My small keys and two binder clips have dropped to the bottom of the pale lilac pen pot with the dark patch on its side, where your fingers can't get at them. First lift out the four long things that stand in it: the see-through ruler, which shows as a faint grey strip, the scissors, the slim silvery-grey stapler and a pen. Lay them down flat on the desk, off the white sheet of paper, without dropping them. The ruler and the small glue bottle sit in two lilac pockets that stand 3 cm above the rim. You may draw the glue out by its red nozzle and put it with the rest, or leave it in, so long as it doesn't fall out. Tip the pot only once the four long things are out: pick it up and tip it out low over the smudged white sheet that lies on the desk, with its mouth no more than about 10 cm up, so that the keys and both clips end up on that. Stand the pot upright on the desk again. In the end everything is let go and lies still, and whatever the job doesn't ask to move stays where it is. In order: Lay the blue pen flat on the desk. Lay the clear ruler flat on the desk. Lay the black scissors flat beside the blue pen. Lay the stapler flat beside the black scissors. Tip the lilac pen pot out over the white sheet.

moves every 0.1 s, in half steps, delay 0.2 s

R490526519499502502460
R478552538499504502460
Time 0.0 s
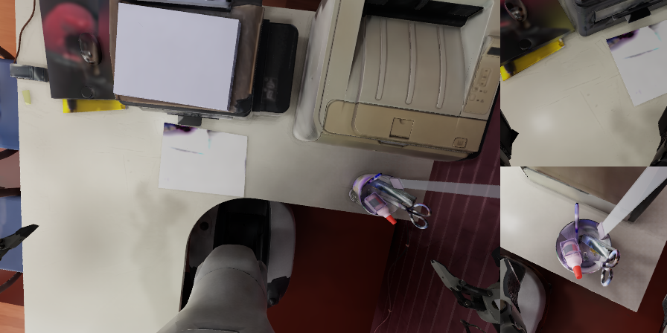C598 R600606198478560577596499528121e576607094 L379599221540556573587501452121e382605114

R460578557499504506460e489512505
R452592569498504509460e492514508
R448606566494502508460
R449600571496504509472
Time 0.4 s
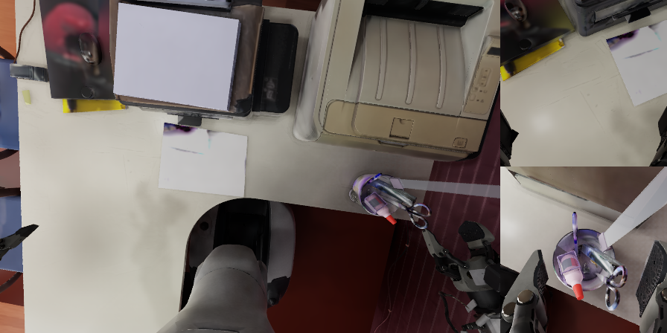C598 R596621209481561577597501523063e574611097 L379599221540556573587501452121e382605114

R454580560498504509488
R462562548499502506500
R480532527
R492508508
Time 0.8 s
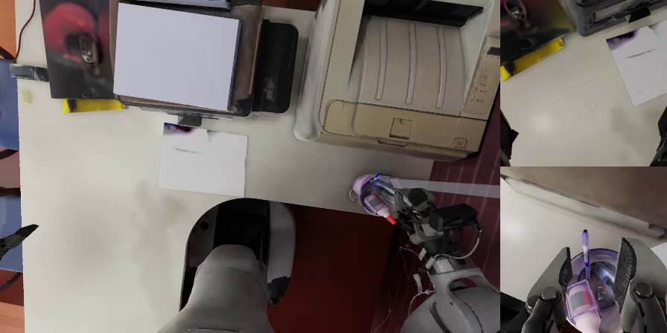C598 R588638221481562576598505520035e572616101 L379599221540556573587501452121e382605114

hold
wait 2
R493530506
R488560511500496500500
R482574512
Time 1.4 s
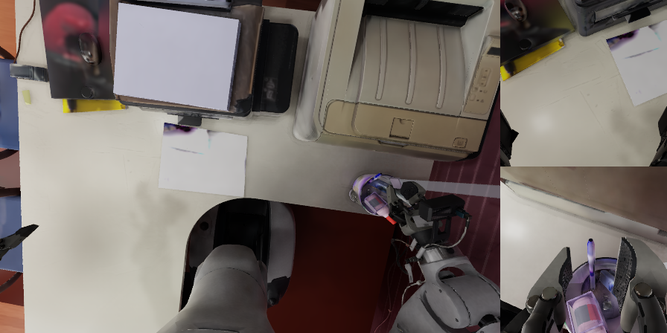C598 R587641223481561577598505520035e571618103 L379599221540556573587501452121e382605114

R487570515
R489556513
R491544512
R494524508
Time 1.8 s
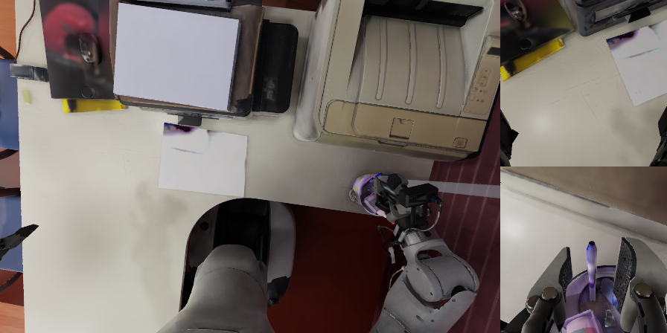C598 R584655225480562576597506521035e568620105 L379599221540556573587501452121e382605114

R495508503
hold
hold
hold
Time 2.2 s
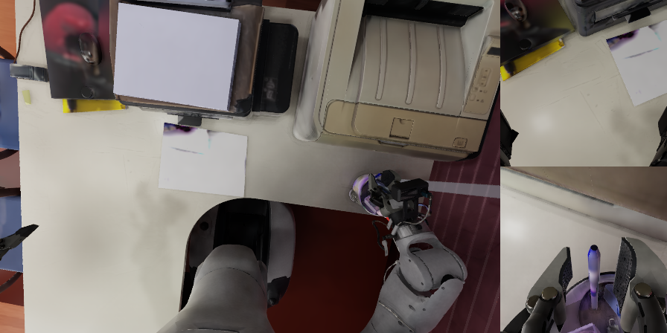C598 R584658226479562576597506521035e567621106 L379599221540556573587501452121e382605114

R500500500500500500464
R500500500500500500464
R500500500500500500478
R500500500500500500493
R500500500500500500493
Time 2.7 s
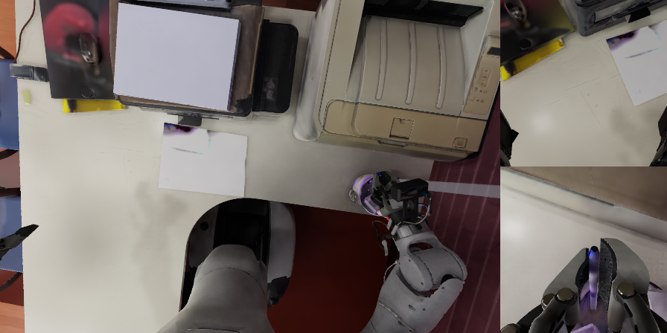C598 R584658226479562576597506522007e567621106 L379599221540556573587501452121e382605114

R500500500500500500493
R502478500504500499493
R504456499510498498493
R506432501514498497493
R505420505516500496493
R501412512515500494493
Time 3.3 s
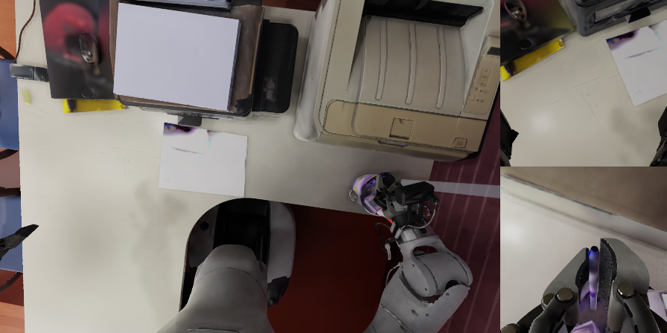C598 R584650227479557579597504523007e567620105 L379599221540556573587501452121e382605114

R496412517515500494493
R492420520515500494493
R491430523513500495493
R495462514506500499493
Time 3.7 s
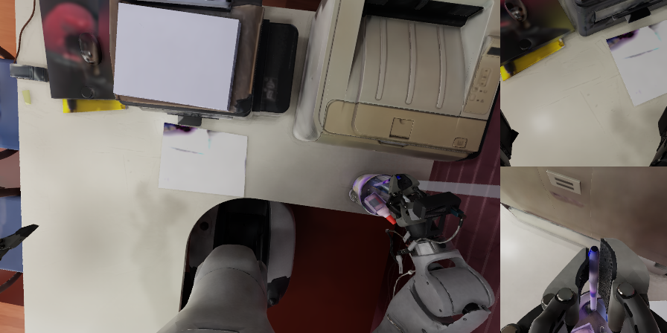C598 R583633230481549585597499523007e568620105 L379599221540556573587501452121e382605114

R499486504
hold
hold
hold
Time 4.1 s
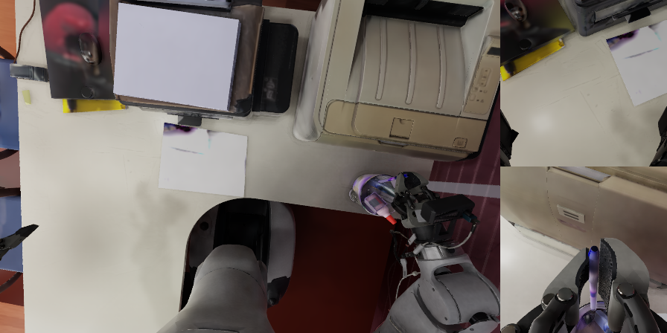C598 R583628232481547586597497523007e570620107 L379599221540556573587501452121e382605114

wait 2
R469502497492488494493
R437508496485476489493
R403510496478464487493
R386512496472456484493
R376510496471452480493
R378510496471452480493
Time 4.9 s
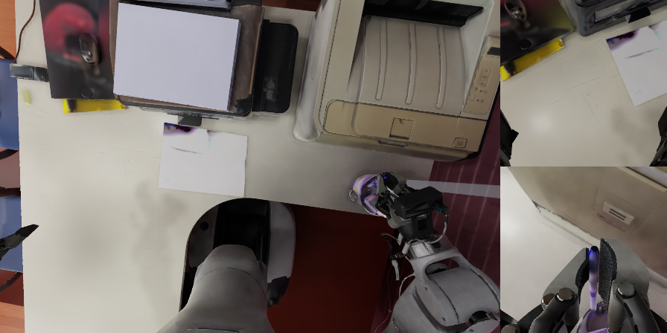C598 R565631230467562571589495545007e580617113 L379599221540556573587501452121e382605114

R378514498471450480493
R385516500472452478493e583438645
R392524505474454475493e545454658
R403536508474454469493
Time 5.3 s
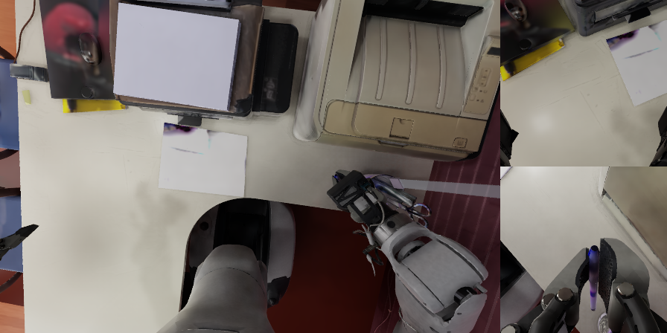C598 R539634228456580542569499573007e593611135 L379599221540556573587501452121e382605114

R402544521476456469493
R400550528479456470493e473438675
R430576535482460459493e458430662
R446594543487464454493
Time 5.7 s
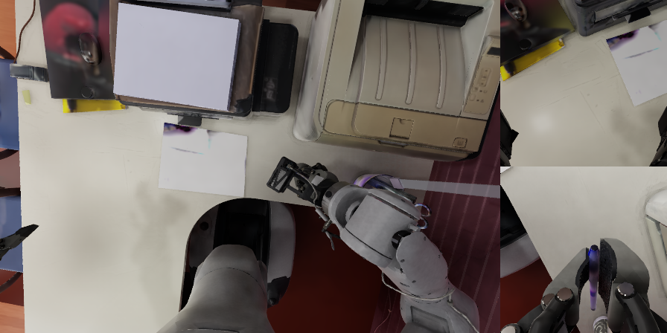C598 R520645229467594512543504590007e591604167 L379599221540556573587501452121e382605114

R458604547491466453493
R463608546493468452493e384478601
R471596535495476462493e395488570
R476582528496482472493
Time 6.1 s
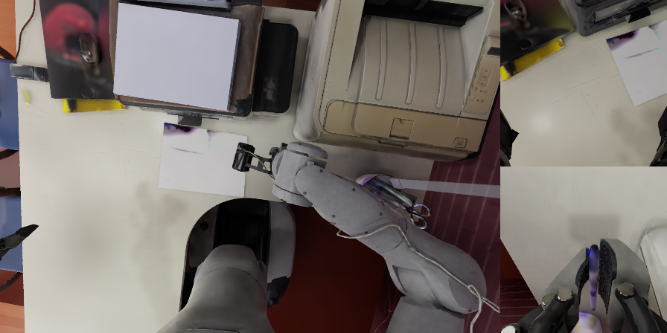C598 R513666238499600499521501598007e577597190 L379599221540556573587501452121e382605114

R487572513497490486493
R490568502
R499554496e481494508
R499538494e487484513
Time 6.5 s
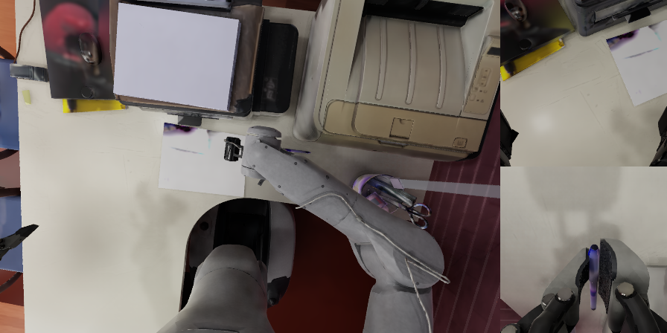C598 R510681243510599499513500599007e563597198 L379599221540556573587501452121e382605114

R503514503
R500504502
hold
hold
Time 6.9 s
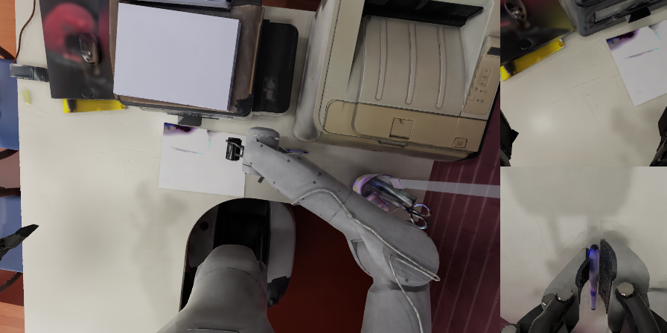C598 R510686242511599498513500599007e561596199 L379599221540556573587501452121e382605114

R498502499500500500540
R498500499500500500540
R500500498500500500538
R500500500500500500518e497488507
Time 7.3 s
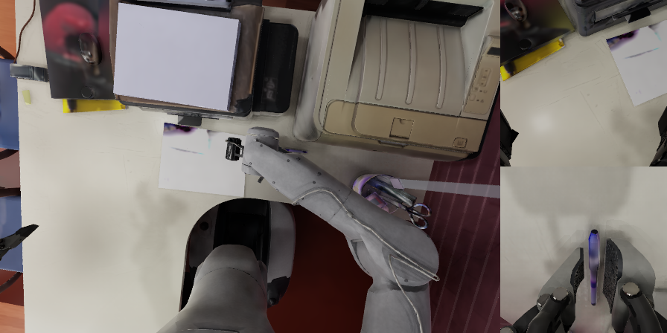C598 R510686242511599498513500599035e561595199 L379599221540556573587501452121e382605114

R498468500500500500506e507470513
R499434504
R516414490500486500500
R537410475498476500500
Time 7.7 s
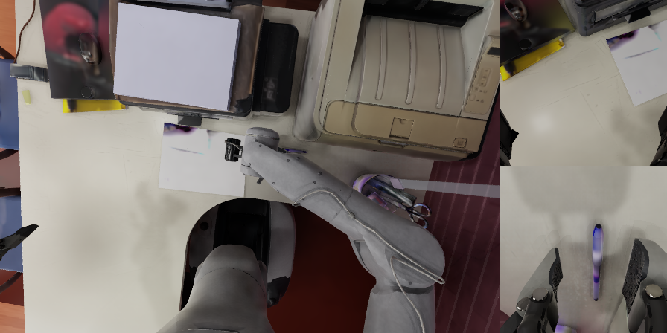C598 R509680242511599498513501599052e564591200 L379599221540556573587501452121e382605114

R572432455497460503500e595434484
R595454441495448503500e611432464
R617462430494446499500
R613460430492448502500
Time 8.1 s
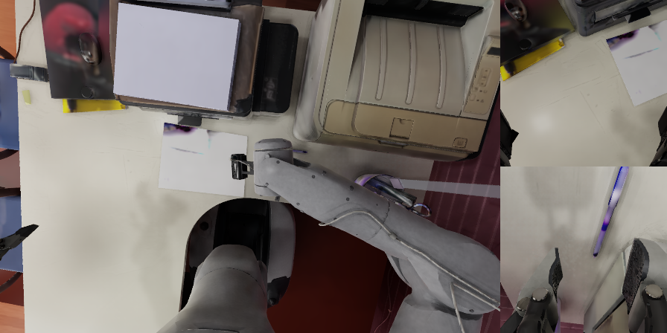C598 R521666233510599498483504598053e579581196 L379599221540556573587501452121e382605114

R610450435493458504500
R610438442495466505500
R606426453497478505500e563342428
R607414465500488502500
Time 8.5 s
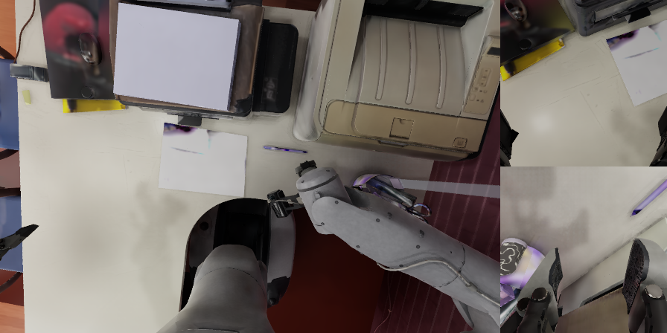C598 R542656220508600496449507586053e597567183 L379599221540556573587501452121e382605114

R612396478502494501500e493274419
R620380478e478286396
R625366483504508501500e465310377
R624358485505514503500e456340366
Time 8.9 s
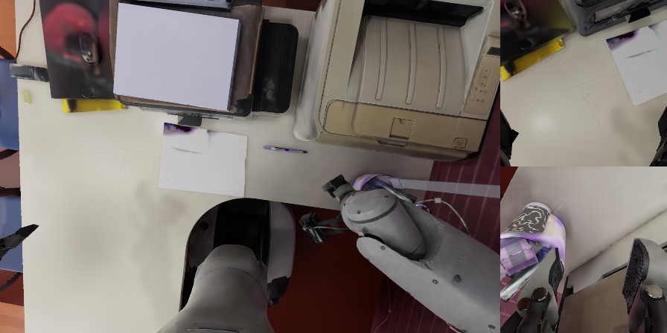C598 R557642214505600496442506582053e601537170 L379599221540556573587501452121e382605114

R617362489505516503500e452376372
R605374494506516501500e454414392
R580404498506514501500
R557430497504510501500
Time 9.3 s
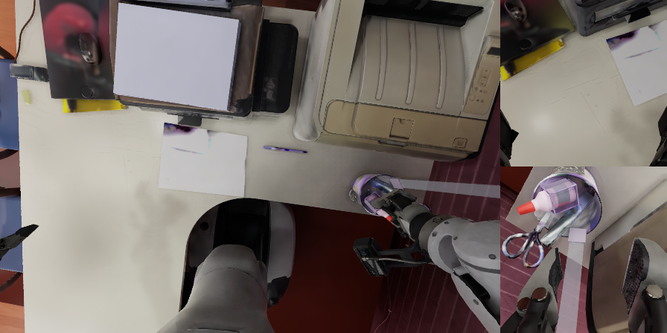C598 R579617211502600496448504585053e594513151 L379599221540556573587501452121e382605114

R529464499502506501500e477476479
R508488500e479480497
R501498496
hold
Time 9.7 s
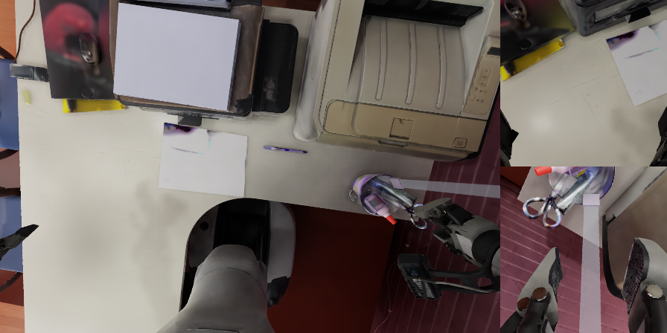C598 R586608211502600499452502587053e590507143 L379599221540556573587501452121e382605114

R497502497
R497502497
hold
hold
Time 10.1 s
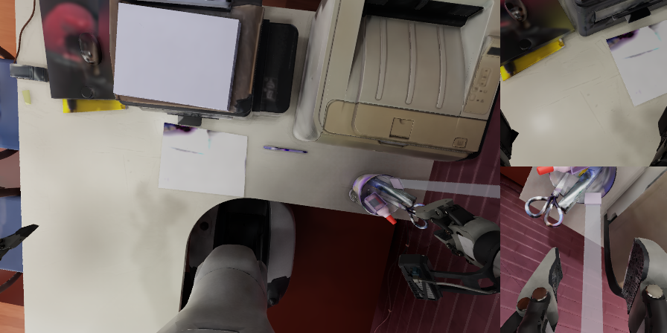C598 R586608211502600498452502588053e589507143 L379599221540556573587501452121e382605114

hold
R516500509506500490500
R533498517513500478500
R547494524518500465500e452464505
R553492527521498458500e434454515
R565490524522498452500
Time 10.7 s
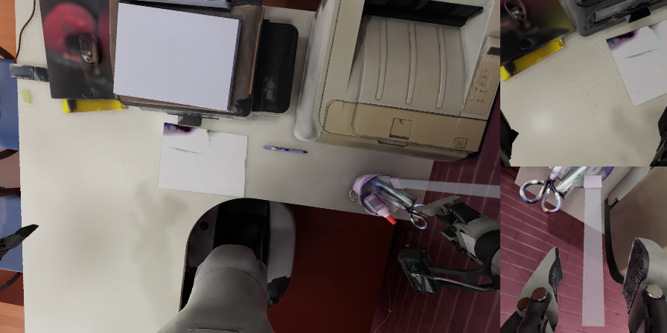C598 R591608215515599508453500588053e586505143 L379599221540556573587501452121e382605114

R563492524522500454500
R557498524521500458500e452480542
R553502523518498461500e455484554
R548520513508500471500
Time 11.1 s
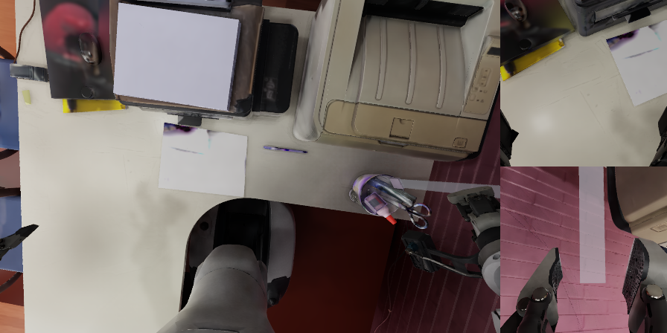C598 R604605222545585525452499588053e578500148 L379599221540556573587501452121e382605114

R535542510503500485500
R524544507
R515540505
R509522504
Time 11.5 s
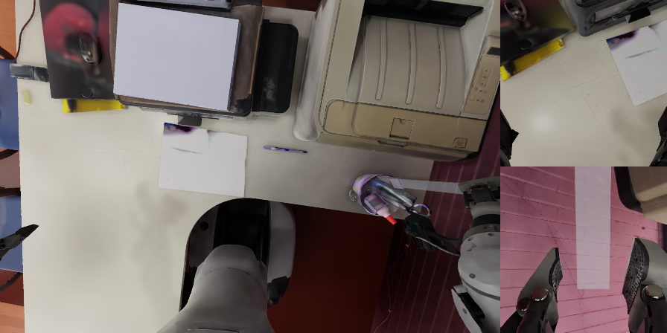C598 R612611225557577529452502588053e575500157 L379599221540556573587501452121e382605114

R504508501
hold
hold
hold
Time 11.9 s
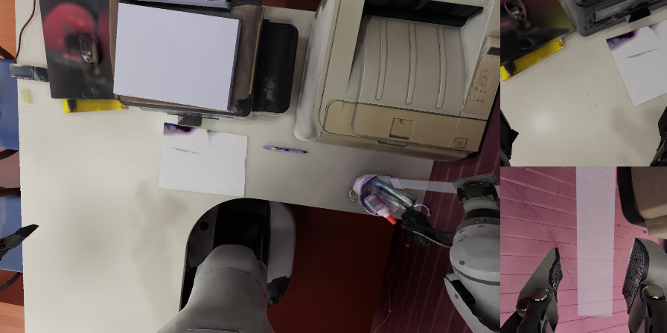C598 R613614225557577529452502588053e577502160 L379599221540556573587501452121e382605114

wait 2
R502500500500500500495
R502500500500500500495
R500500500500500500492
R500500500500500500492
R500500500500500500492
R500500500500500500492
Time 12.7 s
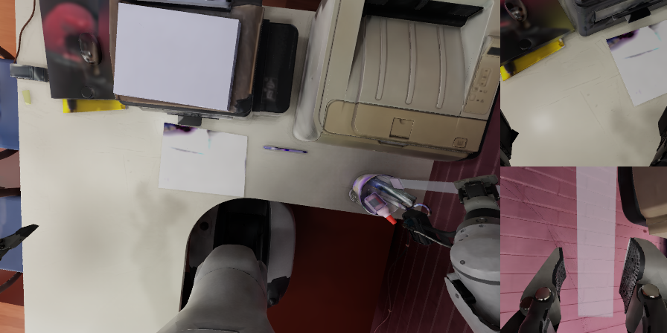C598 R613614225557577529452502588043e577502160 L379599221540556573587501452121e382605114

R500500500500500500492
R500500500500500500492
R500500500500500500492
R500500500500500500492
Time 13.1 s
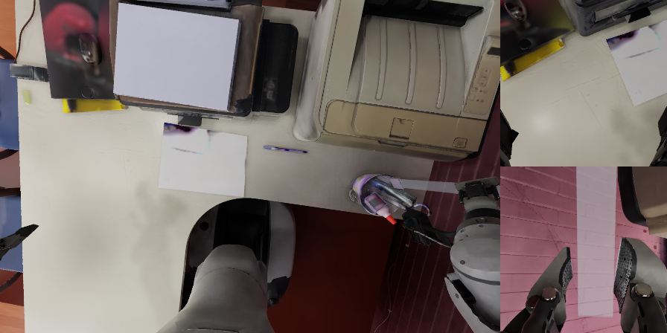C598 R613614225557577529452502588033e577502160 L379599221540556573587501452121e382605114

R500500500500500500492
R500500500500500500495
R500500500500500500495
R498494499501500498506
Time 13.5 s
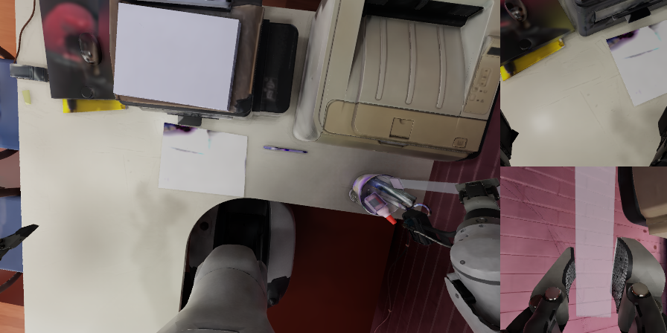C598 R613614225557577529452502588030e577502160 L379599221540556573587501452121e382605114

R495486497503500497500
R498476500
R503468503
R505462505
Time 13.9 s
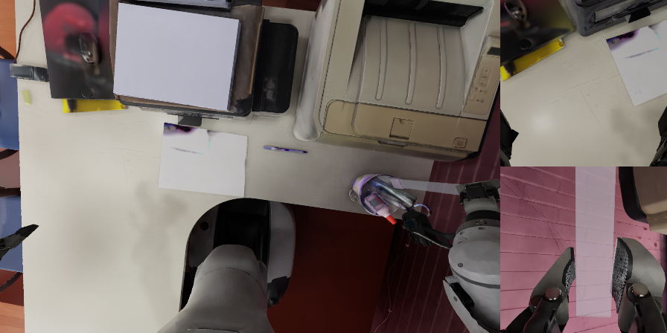C598 R613611225558576530452502588030e576501158 L379599221540556573587501452121e382605114

R508460506
R510454508
R512448507
R510464506
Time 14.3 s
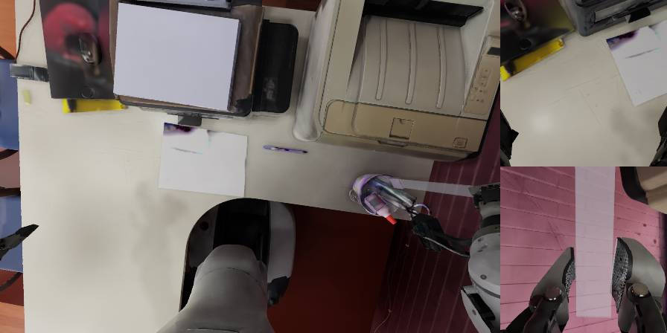C598 R614604226558576530452502588030e574499154 L379599221540556573587501452121e382605114

R505484503
hold
hold
hold
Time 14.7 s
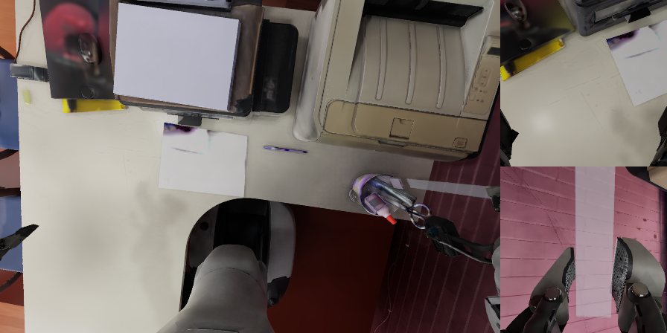C598 R615600227558575530452501588030e573497151 L379599221540556573587501452121e382605114

R470512486494504512490
R440526473489506525490
R417552470488510538490
R410574466490516545490
R409594464491520547490e527520529
R410602466491520549490e538530538
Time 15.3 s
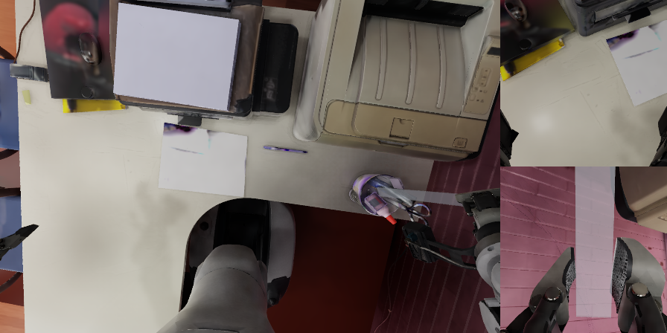C598 R600610220540590520461497592029e575499152 L379599221540556573587501452121e382605114

R416606464489520548490
R416610464491522547490
R416610466491524547490
R416610464489524550490
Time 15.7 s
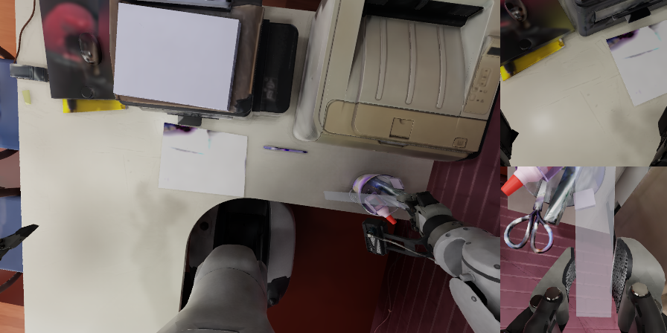C598 R583631214509599511478491597029e584507158 L379599221540556573587501452121e382605114

R418610466491524549490e579598529
R418610464491524549490e577612521
R415610462491524549490
R418610464491524547490
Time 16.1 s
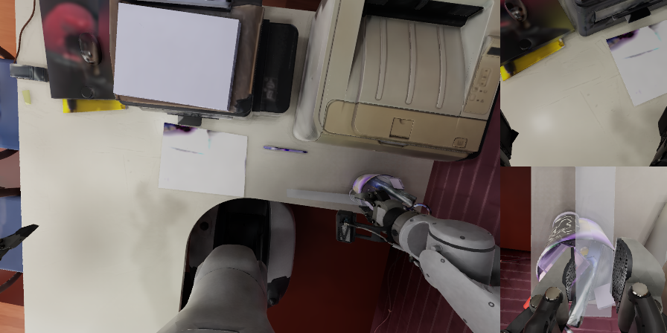C598 R566653207475597507497492600029e597525165 L379599221540556573587501452121e382605114

R433600466491520541490
R448592469491516533490
R471582480494510518490
R489576486495504505490
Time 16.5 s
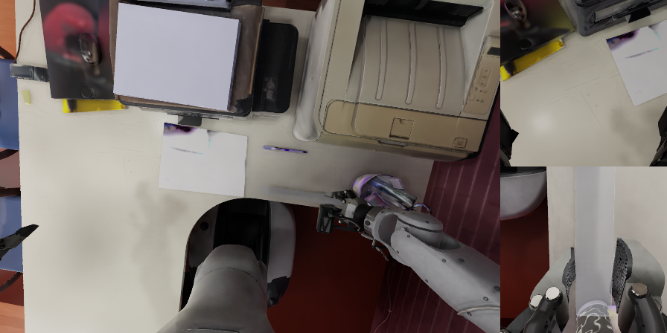C598 R551673203449586508513498599029e606546169 L379599221540556573587501452121e382605114

R496556491e498550517
R496540493e499536506
R499520496
R500506498
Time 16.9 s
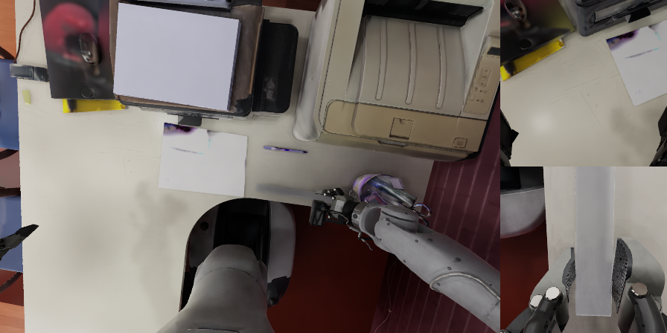C598 R550684201447585507514500599029e606557173 L379599221540556573587501452121e382605114

R499500502
hold
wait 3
R500500500500500502540
R500500500500500500540
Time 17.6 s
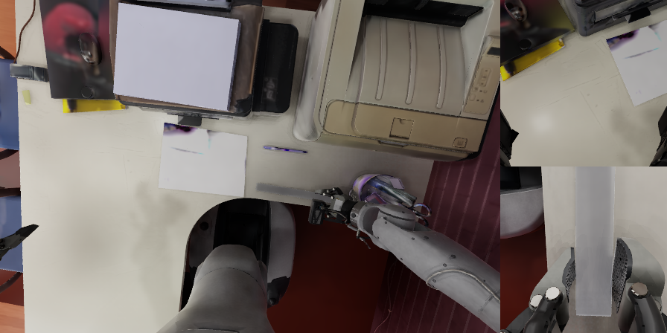C598 R550685201447585507514501599029e606558173 L379599221540556573587501452121e382605114

R502500500500500500540
R500498500500500500529
R506472499500500500517
R512444497500500500507
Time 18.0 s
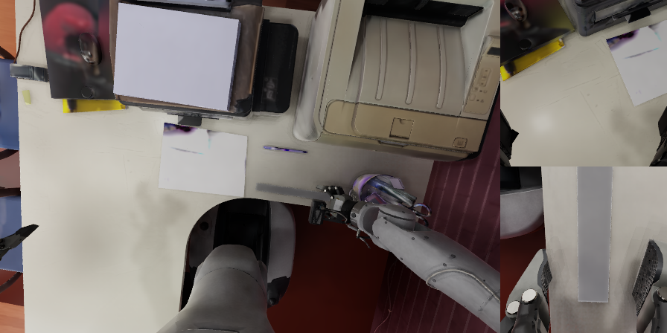C598 R550685201447584507514500599081e606557172 L379599221540556573587501452121e382605114

R525422502503502497500
R534412506503502493500e528450407
R556410510504500483500e518440410
R573410514507500476500
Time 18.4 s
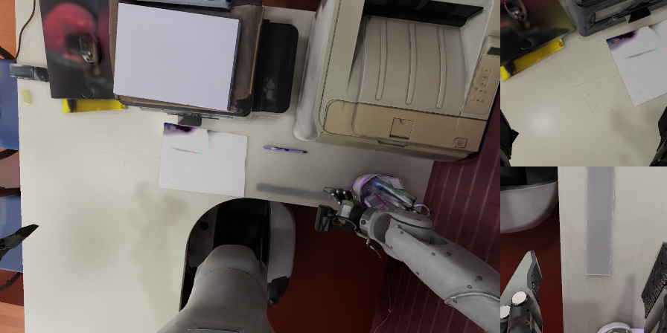C598 R555672198450586505513502599087e609548163 L379599221540556573587501452121e382605114

R587412511505498470500
R596414508504496466500
R598418506504496464500
R596422504502498465500
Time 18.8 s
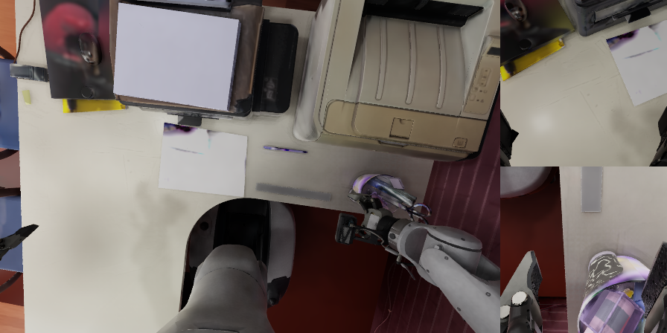C598 R571655199467594506512497599087e606531152 L379599221540556573587501452121e382605114

R579436502501498471500
R562450502501498477500
R533474499501498487500e473468498
R512490499e486484503
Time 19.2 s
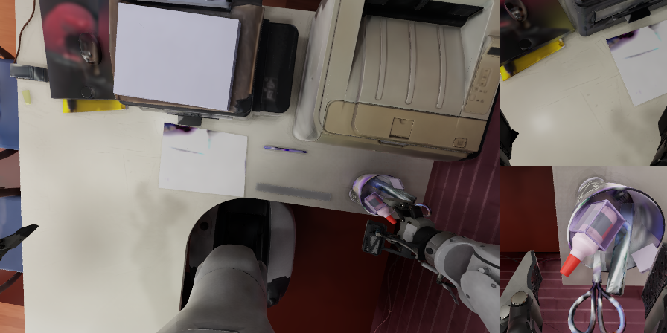C598 R587642200487599506509495599087e598517149 L379599221540556573587501452121e382605114

R501498496
hold
hold
hold
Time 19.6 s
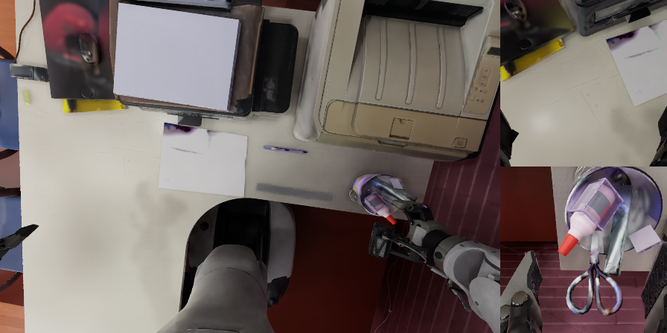C598 R588641200489599507509494599087e595513149 L379599221540556573587501452121e382605114

R514500499499502486500
R526498498498502472500
R536496496495502460500
R544494494494502450500
R545494491494502446500
R543494490494502446500
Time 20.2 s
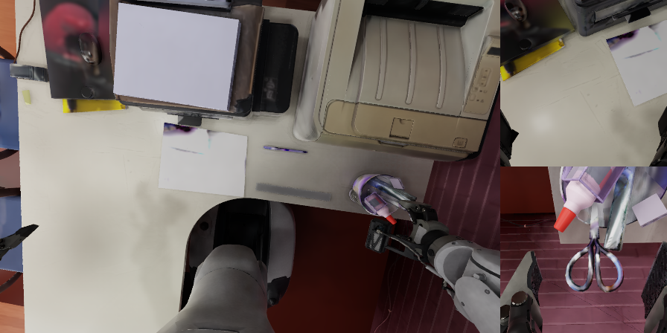C598 R597639199518598505510493599087e590511156 L379599221540556573587501452121e382605114

R543496492494500448500
R541498492493500450500
R534522494492500465500
R526544498495500479500
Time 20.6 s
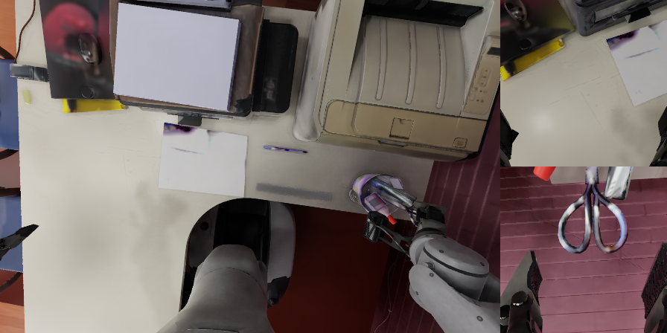C598 R607637198554584502510491599087e584512170 L379599221540556573587501452121e382605114

R520546497498500490500
R512544497
R506526499
R500510498
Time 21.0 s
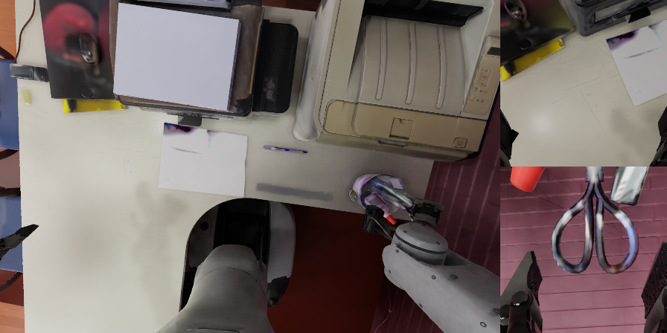C598 R611645198562578500509492599087e583519181 L379599221540556573587501452121e382605114

hold
hold
hold
R499500502500500500460
R500500502500500500460
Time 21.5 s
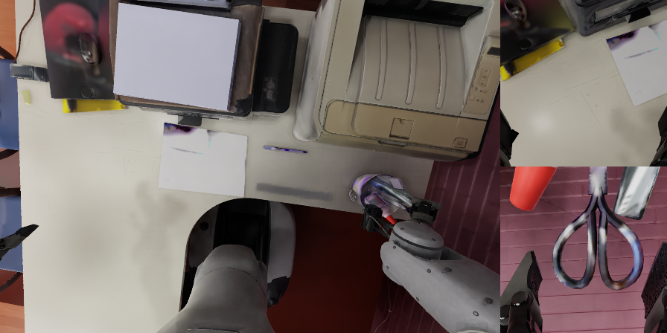C598 R611646198562579500509493599087e583521182 L379599221540556573587501452121e382605114

R500500500500500500460
R500500500500500500460
R500500500500500500460
R500500500500500500460
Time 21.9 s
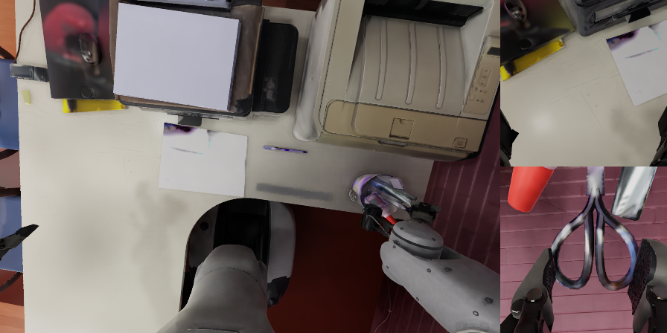C598 R611646198562579500509493599062e583521182 L379599221540556573587501452121e382605114

R496482499
R489466496
R485440499503500497490
R484422502503502495490
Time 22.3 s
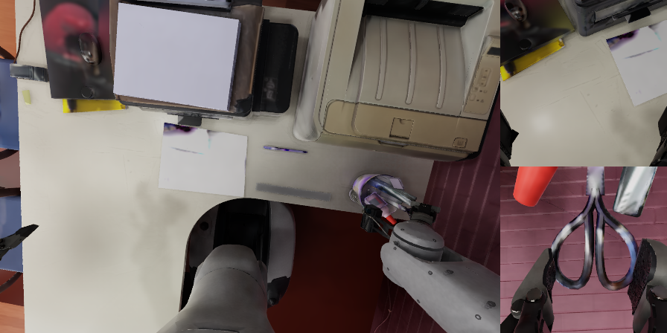C598 R610644198561579500509493599062e582518179 L379599221540556573587501452121e382605114

R488412503505502495490
R494408508507500494490
R503406505505500495490
R510406506507500494490
